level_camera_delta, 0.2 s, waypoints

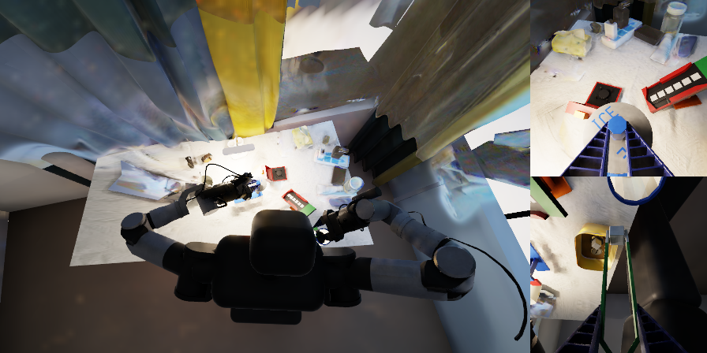R 223 1028 84, -48 86 -16, 31 0 -95, 35. L -20 1114 319, 77 50 40, 46 -1 -89, 18. Camera 1297, 1 95 30, 100 -1 0

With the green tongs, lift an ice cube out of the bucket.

R467506501499483501465 L500500500500500500482
